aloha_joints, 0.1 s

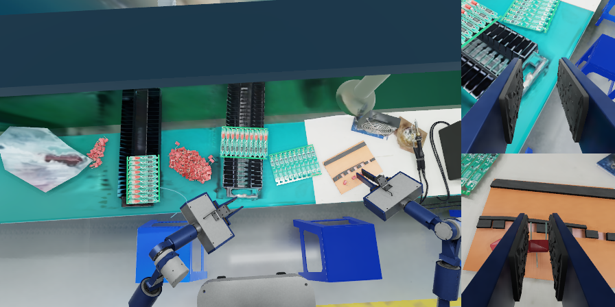R joints -76 59 98 -92 56 71 -36, 593 -371 61, 63 37 -68, 51 -86 0, 15. L joints -111 -92 125 -108 -28 78 16, 515 70 124, 38 -66 -65, -87 -50 0, 26. Camera 446 88 1162, 22 -1 -97, -6 -100 0
[-1.931, -1.599, 2.174, -1.878, -0.483, 1.354, 0.280, 0.31, -1.332, 1.036, 1.704, -1.609, 0.980, 1.236, -0.636, 0.17]

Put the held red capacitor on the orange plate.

[-1.931, -1.599, 2.174, -1.878, -0.483, 1.354, 0.280, 0.30, -1.334, 0.998, 1.739, -1.532, 1.046, 1.223, -0.717, 0.00]
